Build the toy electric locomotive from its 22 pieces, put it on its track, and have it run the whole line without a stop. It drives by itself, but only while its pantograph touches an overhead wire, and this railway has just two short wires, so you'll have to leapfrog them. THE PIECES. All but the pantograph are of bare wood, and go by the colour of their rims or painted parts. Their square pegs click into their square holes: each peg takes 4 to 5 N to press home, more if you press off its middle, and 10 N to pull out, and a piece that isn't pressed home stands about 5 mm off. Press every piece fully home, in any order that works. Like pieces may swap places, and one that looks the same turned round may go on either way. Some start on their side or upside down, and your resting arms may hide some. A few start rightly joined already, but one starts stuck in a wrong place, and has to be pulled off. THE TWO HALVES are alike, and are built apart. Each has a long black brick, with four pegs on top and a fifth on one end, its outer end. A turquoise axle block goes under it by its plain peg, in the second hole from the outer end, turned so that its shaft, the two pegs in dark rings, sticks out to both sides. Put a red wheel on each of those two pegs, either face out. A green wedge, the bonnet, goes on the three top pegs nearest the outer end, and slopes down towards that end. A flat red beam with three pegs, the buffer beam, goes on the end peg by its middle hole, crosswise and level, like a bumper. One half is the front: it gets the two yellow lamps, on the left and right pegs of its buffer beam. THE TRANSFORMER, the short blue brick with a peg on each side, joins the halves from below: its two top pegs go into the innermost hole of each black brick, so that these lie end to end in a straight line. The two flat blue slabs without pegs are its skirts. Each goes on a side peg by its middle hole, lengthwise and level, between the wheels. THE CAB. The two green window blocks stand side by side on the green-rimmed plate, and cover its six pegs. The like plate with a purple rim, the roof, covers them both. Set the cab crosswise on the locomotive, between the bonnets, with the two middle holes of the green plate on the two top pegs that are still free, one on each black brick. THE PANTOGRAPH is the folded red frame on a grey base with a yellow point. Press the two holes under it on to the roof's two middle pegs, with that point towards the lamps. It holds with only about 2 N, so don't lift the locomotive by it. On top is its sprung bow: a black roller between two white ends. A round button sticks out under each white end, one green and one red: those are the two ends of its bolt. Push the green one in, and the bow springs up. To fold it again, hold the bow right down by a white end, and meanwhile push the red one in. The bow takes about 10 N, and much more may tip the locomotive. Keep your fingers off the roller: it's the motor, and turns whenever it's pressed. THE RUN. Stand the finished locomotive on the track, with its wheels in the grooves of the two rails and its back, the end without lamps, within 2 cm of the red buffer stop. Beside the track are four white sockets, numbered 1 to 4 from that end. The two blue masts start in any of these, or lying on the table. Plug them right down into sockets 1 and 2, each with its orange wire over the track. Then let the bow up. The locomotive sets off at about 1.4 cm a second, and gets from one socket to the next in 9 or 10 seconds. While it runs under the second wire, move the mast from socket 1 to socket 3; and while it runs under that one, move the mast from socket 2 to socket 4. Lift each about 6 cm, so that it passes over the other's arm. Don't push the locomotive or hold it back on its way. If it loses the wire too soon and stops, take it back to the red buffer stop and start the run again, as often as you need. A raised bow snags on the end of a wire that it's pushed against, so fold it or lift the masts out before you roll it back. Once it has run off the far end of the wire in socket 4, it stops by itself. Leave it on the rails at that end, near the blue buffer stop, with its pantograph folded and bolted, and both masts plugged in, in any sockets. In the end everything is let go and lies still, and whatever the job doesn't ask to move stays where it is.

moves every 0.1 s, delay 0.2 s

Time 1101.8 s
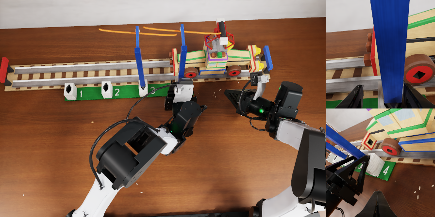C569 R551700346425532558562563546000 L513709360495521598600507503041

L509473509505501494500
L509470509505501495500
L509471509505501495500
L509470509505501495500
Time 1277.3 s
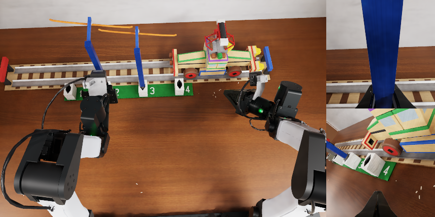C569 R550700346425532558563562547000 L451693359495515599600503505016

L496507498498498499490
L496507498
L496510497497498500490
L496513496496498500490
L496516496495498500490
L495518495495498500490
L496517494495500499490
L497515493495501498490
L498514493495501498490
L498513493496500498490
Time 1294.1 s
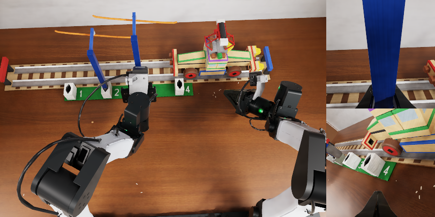C569 R550700346425532558563562547000 L481687357498519598600501502016

L466489482
L464489482
L463486485
L463484488503502500490
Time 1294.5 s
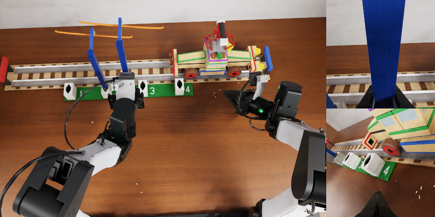C569 R550700346425532558563562547000 L471686352496521598600501503016

L466484489504503500490
L466486491504504500490
L466489492504505501490
L470489493503505501490
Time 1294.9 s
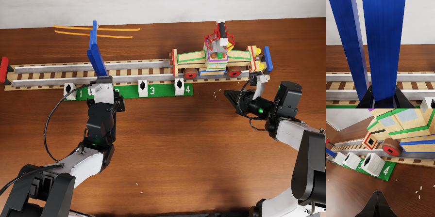C569 R550700346425532558563562547000 L456684348494520598600500506016

L471487499504505501490
L472484506505506501490
L469483510505505501490
L468485514505505502490
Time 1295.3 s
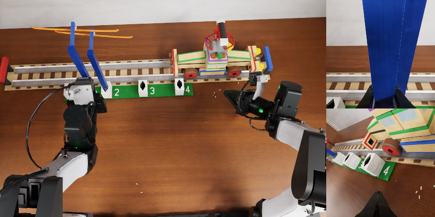C569 R550700346425532558563562547000 L443684347494519598600500507016

L469486519506506502490
L471487519506506503490
L473491522507506503490
L474493526508506504490
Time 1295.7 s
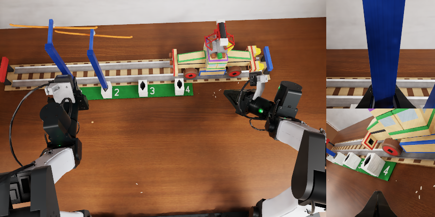C569 R550700346425532558563562547000 L429683350493517598600500507016

L480495524506505503490
L486497518505505503490
L493493512505505503490
L496490511504504503490
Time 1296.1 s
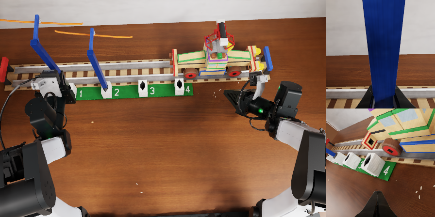C569 R550700346425532558563562547000 L419685356494512599600501506016

L500503503499503501490
L503516497495502499490
L503521495494502498490
L503523494493502498490
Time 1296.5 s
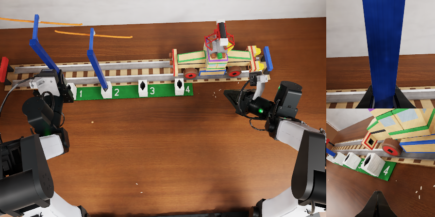C569 R550700346425532558563562547000 L418686357497512599600502503016

L503522493493502498490
L503521493493501498490
L503522493494501498490
L503523492493501498490
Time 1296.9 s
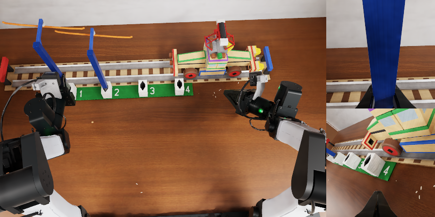C569 R550700346425532558563562547000 L418692357498517598600500502016

L503521494494501498490
L503519496494501498490
L504533491492501497490
L506547486489500496490
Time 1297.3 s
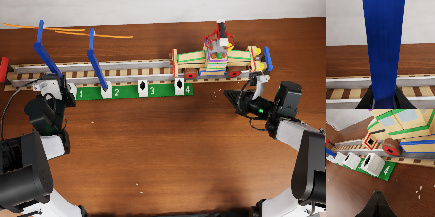C569 R550700346425532558563562547000 L418693356497518598600500503016

L507548485489501495490
L508558482485500494490
L509568479481500492490
L510567478481500492490
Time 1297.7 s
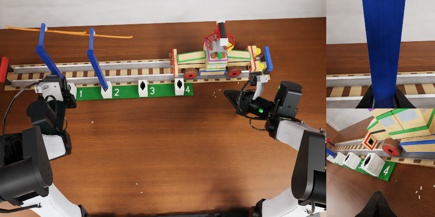C569 R550700346425532558563562547000 L418696356497518598600501503016

L509559481484500491490
L509553484488500489490
L509548484489501494490
L509549484487502499490
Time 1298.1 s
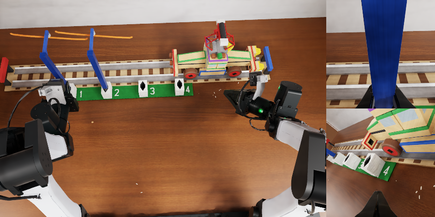C569 R550700346425532558563562547000 L418703356496521598600500504016

L509546484486502497524
L509544485486501495524
L507533489489501495519
L505511495496501498500
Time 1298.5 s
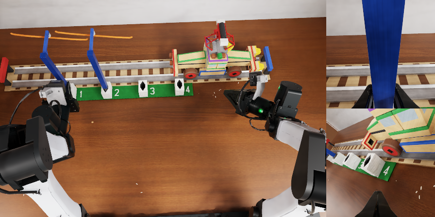C569 R550700346425532558563562547000 L418705356497520598600500503030

L505506486497501498500
L505504477497501498500
L506498462496501498500
L504491454497501498500
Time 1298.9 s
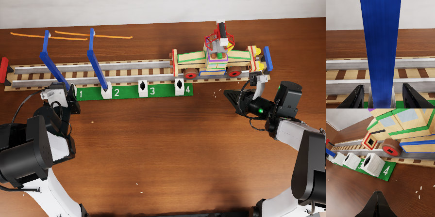C569 R550700346425532558563562547000 L418706354497521598600500503040

L504481459499501499500
L505479467
L506484476498502499500
L505489480499502500500
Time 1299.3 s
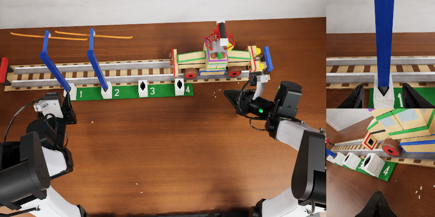C569 R550700346425532558563562547000 L418699343496518598600499505040

L505504485496501499500
L506514488494501498500
L505518490493501497500
L505518491493501497500
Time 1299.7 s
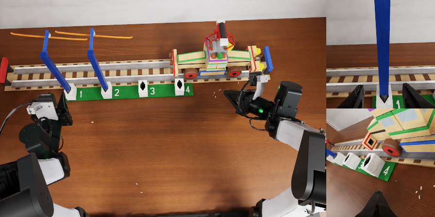C569 R550700346425532558563562547000 L418690340496513599600501504040

L505518491493501497500
L505517491494501498500
L505517491494501498500
L505517491494501498500
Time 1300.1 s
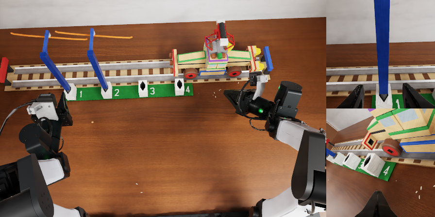C569 R550700346425532558563562547000 L418690340496514599600501504040

L505517491494501498500
L505517491494501497500
L505517491494501497500
L505517491494501498500
L504517491494501497500
L504517491494501497500
L504517491494501498500
R500500502499501501500 L506514493495501498488
R501499503 L507512494495501498488
R503499507496502501500 L510506497497502499494
R505498510494502502500 L512500500498502500500
R508495516493503502500 L515493503500503501500
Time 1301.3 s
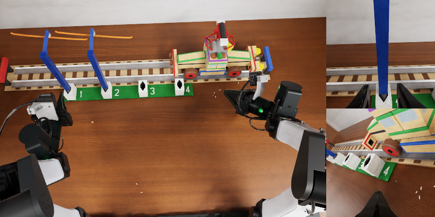C569 R550700346425532558563563546000 L418690340496514599600501504029

R511494520492504502500 L517486507502503502500
R514494522489505502500 L519478510504503503500
R516493523488506502500 L520474511506503503500
R516493522490506501500 L517476510505503502500
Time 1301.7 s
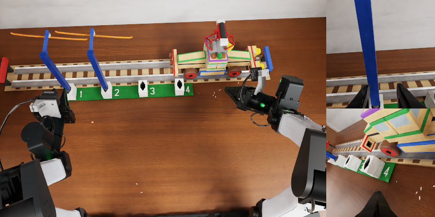C569 R551698349425536555561569539000 L423684341500508600600503500029

R516492521490507501500 L518476508505502502500
R516492519488507501500 L520473507506502502500
R517491520487507501500 L522471507506503502500
R515493517491506501500 L514482506503501501500
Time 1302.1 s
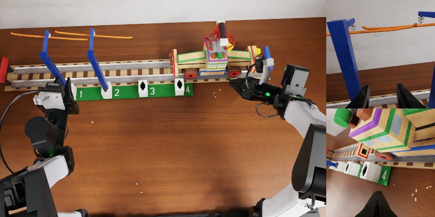C569 R555696353426541553561575527000 L429673345504498600600508496029

R515492516492506501500 L515481504503501501500
R514492513488506502500 L517479503503502501500
R516490514487507502500 L522471503506503501500
R514491514492506500500 L516479502504501501500
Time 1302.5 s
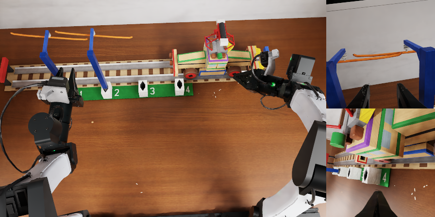C569 R558693356427546550560579514000 L435663346508489599599510493028

R514491511491506500500 L516481501503501500500
R513490509488506501500 L517478499504501500500
R515487510487506501500 L521470499506502500500
R514490510492505500500 L515480500504502500500
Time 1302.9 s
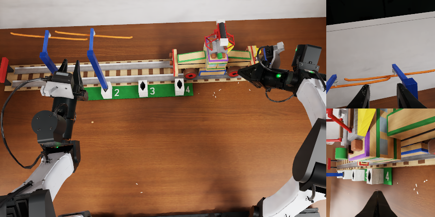C569 R560689358428551547559581501000 L441652346512480597599512491028

R513490508491506500500 L515481499503502499500
R513489504488506501500 L517480497503502499500
R514485504486507502500 L521470495506503499500
R513489506492505501500 L514479497504501499500
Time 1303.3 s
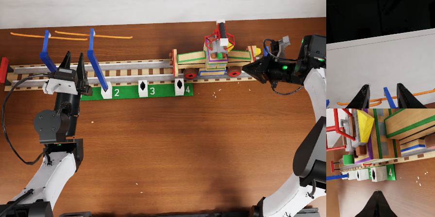C569 R563684358429556543557581488000 L447642345515471594598513488028

R511486505489506500500 L518481503503502497500
R509481500483507500500 L524478508504503496500
R503478507484509497500 L529479518504504495500
R497478514488510493500 L529489528501503494500
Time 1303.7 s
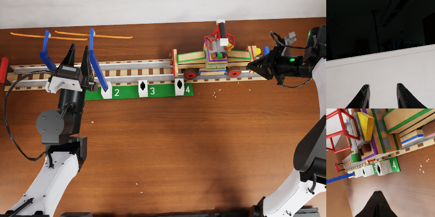C569 R565678357429560537554580473000 L454631344518461590598513486028

R494486513489509493500 L523505531496502494500
R484490515490510492500 L523513533495502493500
R479492519492511490500 L524515535496502493500
R476490522492513489500 L528519540495503492500
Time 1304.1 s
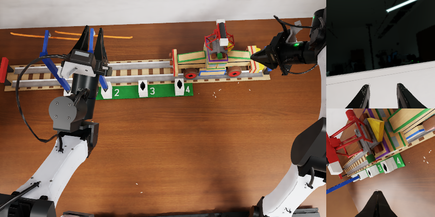C569 R564669359436567536555574460000 L463623350521453586598510482028

R484493517494511492500 L521521532493502494500
R488495515495512493500 L522522529494502494500
R488495514495513493500 L526522529495503494500
R485491516497514493500 L533528534494504494500
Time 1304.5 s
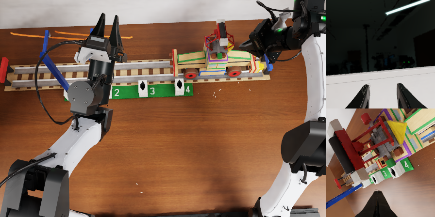C569 R556663364444574538557567454000 L471624359520450584598504479028

R486494512497511495500 L526529528493503495500
R490496510498510496500 L526530525493503495500
R493497511498510496500 L528529525494503494500
R490496511499510496500 L535534528494504494500
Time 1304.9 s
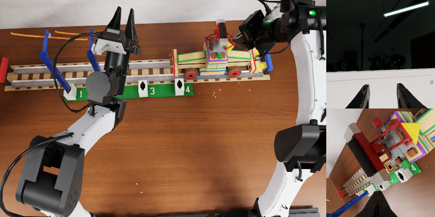C569 R550659368452577542556564448000 L479627366521449583597499475028

R491497509499508497500 L528534523493503496500
R494501507499507497500 L528537519492502497500
R498505508499506497500 L530536517492502497500
R497507508500505497500 L537541517491503497500
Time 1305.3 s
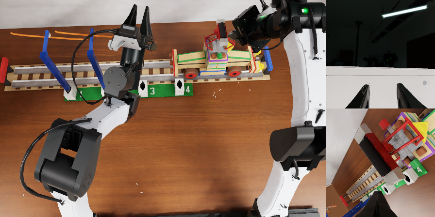C569 R547657369456578545554563444000 L488632372521448583596494472028

R497507507500504498500 L530540515491503498500
R498511504499503498500 L529541511490502500500
R499515501497503498500 L531541509489502500500
R499515499498502498500 L536545507488503501500
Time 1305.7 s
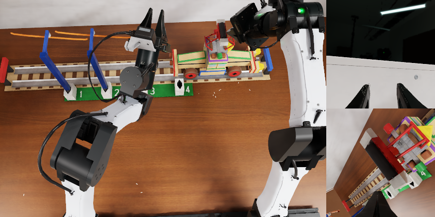C569 R546657371458577548552564443000 L497638374522450584595490469028

R499509499 L531542507489503502500
R500503497 L530545505487502504500
R499496498 L531546502486502505500
R499495498 L536550499486502506500
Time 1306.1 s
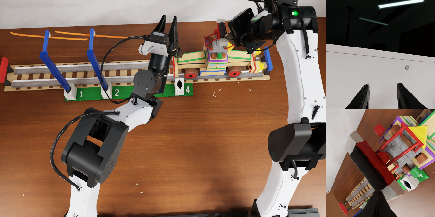C569 R546662372459579546552562441000 L506645374524454585594489467028

R499495497 L530545500488502505500
R499495497 L529548499487501507500
R499495497 L529549497487501508500
R499495497 L533552494486501509500
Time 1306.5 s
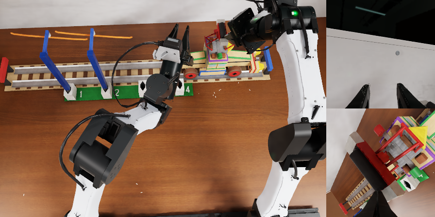C569 R546662372459579546552562441000 L515652373528462588593488465028

R499495497 L528548495488501508500
R499495497 L527550493488501509500
R499494498 L527552491488501510500
R499494497 L530557488486501512500
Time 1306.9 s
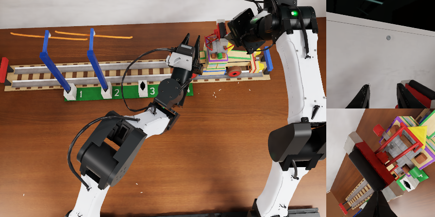C569 R546662372459579546552561441000 L523659370531469590593489464028

R500494498 L525551490488501511500
R500494498 L524552488489501511500
R500494498 L522554487488501512500
R500494498 L521556488488500512500
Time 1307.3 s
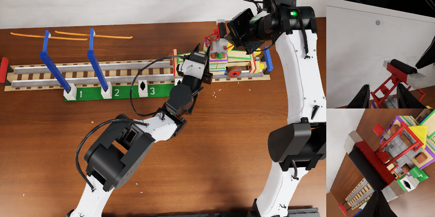C569 R546663372459579546552561441000 L531666366535477591592491462028

R500494498 L521554486489501512500
R500494498 L518551487489501512500
R500495498 L514549489490500512500
R500497499 L509542492492500510500
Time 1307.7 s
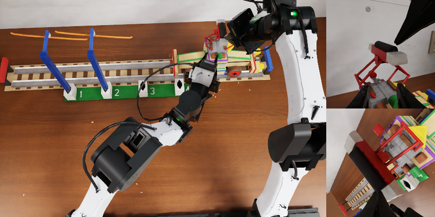C569 R546662372459579546552561441000 L538673362538484591592494461028

L508540498492500509500
L508539502492500509500
L509536504493500508500
L509530503494500507500
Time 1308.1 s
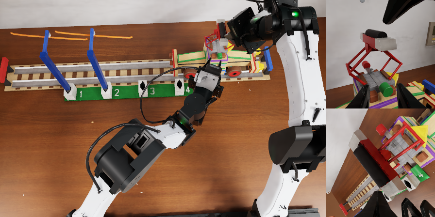C569 R546661371460578547552562441000 L540677361539488591592497461028

L508526504495500506500
L507525506495500506500
L507527507495500506500
L507527506495500506500
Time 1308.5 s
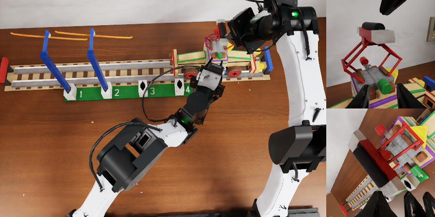C569 R546661371460579547552562441000 L542678362539490592592497461028

L506528503495500506500
L504527502495500506500
L503527501495500506500
L503527501495500506500
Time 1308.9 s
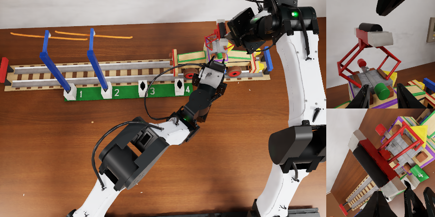C569 R546661371460579547552562441000 L543678364539490592592497461028

L503527501495500506500
L503527501495500506500
L502528501495500506500
L503528500495500506500
L502523500495500505500
L501518500496500505500
L501516499497500504500
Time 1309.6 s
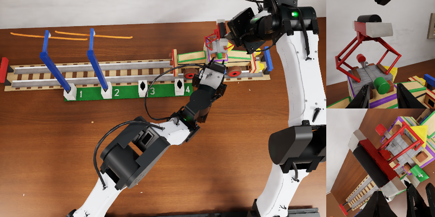C569 R546661371460579547552562441000 L544681364539492592592498461028

L501514499497500503500
L501514499497500503500
L501514499497500503500
L501514499497500503500
L501514499497500503500
L501513499497500503500
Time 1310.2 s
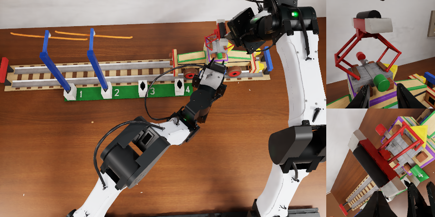C569 R546661371460579547552562441000 L544682364539493592592499461028

L501511499498500502500
L500509499
L500507500
L500506499
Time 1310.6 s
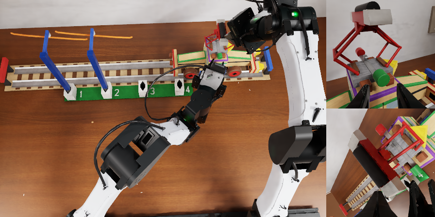C569 R546661371460579547552562441000 L544683364539495592592500461028

L501505499
L500505499
L500505499
L500505499
L500505499
L500505499
L500504500
L500504499
L500502499
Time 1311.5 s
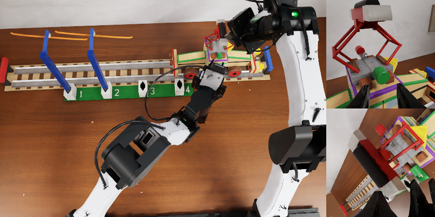C569 R546661371460579547552562441000 L544684364539496592592500461028

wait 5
R499502499 L500500502
R498503498499500501500 L500500505501500501500
R497503497 L501499508
R497501497500500502500 L502497510
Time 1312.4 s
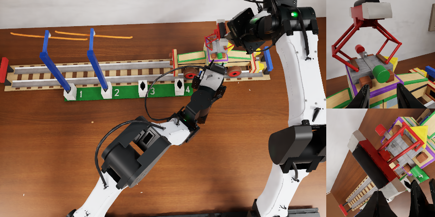C569 R546662371460579547552562441000 L544685364539496592592500461028

R498499497 L501493509
R499497496 L501491510
R499496497 L501492511
R499496497 L501493512
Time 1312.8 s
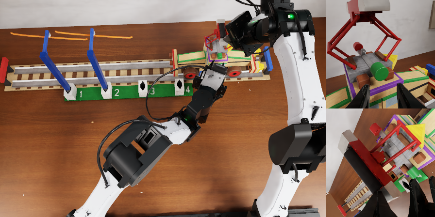C569 R545664371460579546552561440000 L545686365539497592592501461028

R499497497 L500494511
R499497497 L500494509
R499497497 L500494508
R499497498 L500494507
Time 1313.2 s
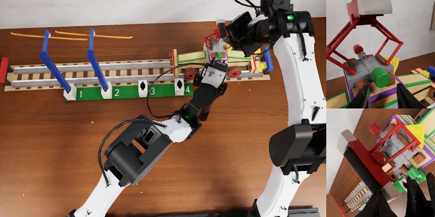C569 R545665371460579547552561440000 L545686367539496592592501461028

R499497498 L500494506
R499497498 L500494506
R499497498 L500494506
R499497498 L499495504
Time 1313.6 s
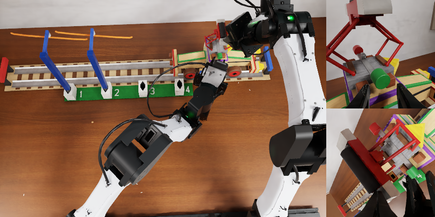C569 R545665371460579547552561440000 L545685367539496592592501461028

R499497498 L499497503
R499497498 L499497503
R499497498 L499497503
R499497499 L499497503
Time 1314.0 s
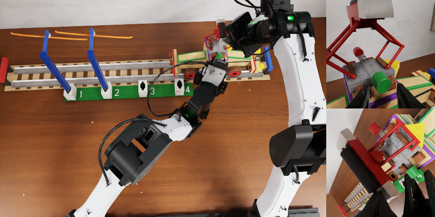C569 R545665371460579547552561440000 L545685368539496592592501461028

R499497499 L499497503
R499497499 L499497503
R499497499 L499497503
R499497499 L499497503
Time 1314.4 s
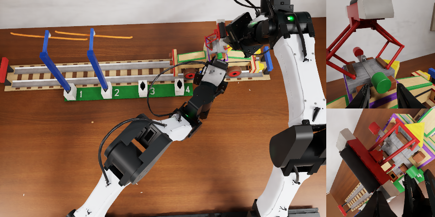C569 R545665371460579547551561440000 L545685368539496592592501461028

R499497499 L499497503
R500497499 L499497502
R499498499 L499497502
R499498499 L499498502
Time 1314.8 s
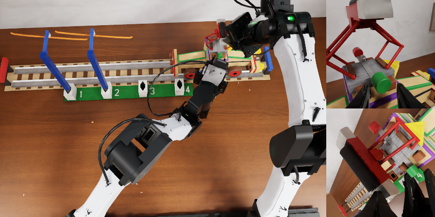C569 R545665371460579547551562440000 L546685368540496592592501460028

R500498499 L498498502
R499498499 L498497501
R499498499 L498498501
R500498499 L498498501
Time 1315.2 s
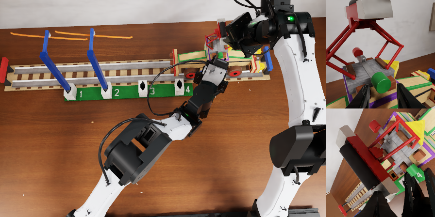C569 R545664371460579547551562440000 L546685368540496591592501460028

R500498499 L498498501
R500498500 L498498501
R499498500 L498498501
R499498500 L498498501
